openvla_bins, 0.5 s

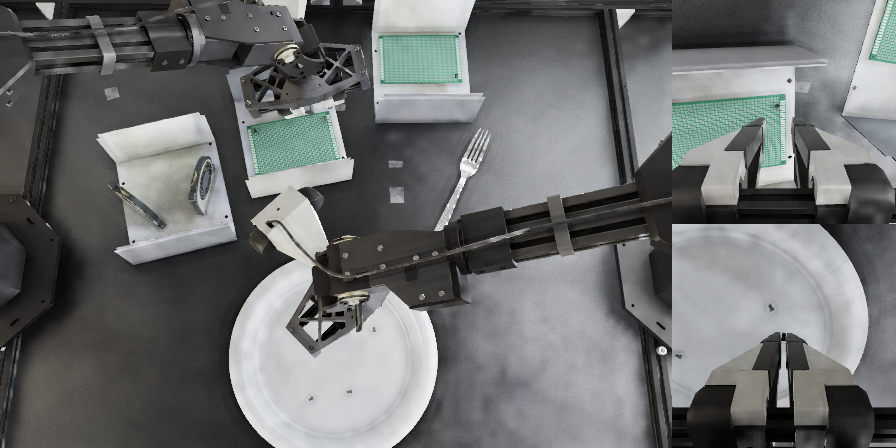R 15 98 739, 2 27 96, 71 -68 18, 3. L -23 -162 818, 17 14 98, 96 -23 -13, 19. Camera 788, 1 -29 -96

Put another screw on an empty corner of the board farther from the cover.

164 96 120 127 130 153 0 116 131 93 127 127 128 78
